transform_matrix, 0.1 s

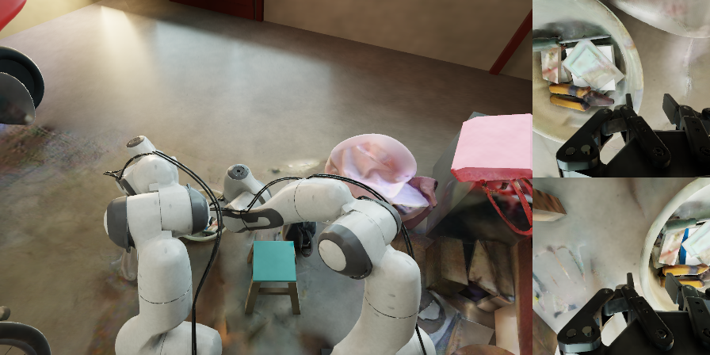R 497 188 136, 10 15 -98, 34 92 18, 44. L 589 448 128, 2 -18 -98, 33 93 -16, 43. Camera -114 45 1134, 65 0 -76, 4 -100 3
right matrix: -0.934 0.343 0.099 0.497 0.355 0.922 0.152 0.188 -0.039 0.177 -0.983 0.136; gripper: 0.044
left matrix: -0.944 0.328 0.017 0.589 0.321 0.931 -0.176 0.448 -0.074 -0.161 -0.984 0.128; gripper: 0.043

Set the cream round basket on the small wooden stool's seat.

right matrix: -0.936 0.337 0.098 0.496 0.349 0.925 0.152 0.191 -0.040 0.176 -0.984 0.134
left matrix: -0.941 0.339 0.027 0.584 0.328 0.925 -0.192 0.446 -0.090 -0.172 -0.981 0.132; gripper: 0.044
